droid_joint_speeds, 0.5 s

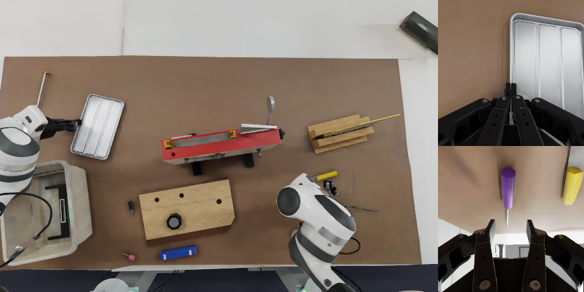R joints 35 -4 -13 -147 -42 110 -31, 361 -411 70, -9 -71 -69, 99 -13 0, 47. L joints 2 25 10 -113 -51 144 64, 657 526 22, 34 -31 -89, -22 -95 24, 4. Camera 451 16 885, 13 -3 -99, -1 -100 3

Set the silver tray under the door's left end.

[0.00, 0.00, 0.00, 0.00, 0.00, 0.00, 0.00, 0.46, -0.02, -0.11, 0.04, -0.01, 0.11, -0.08, -0.12, 1.00]
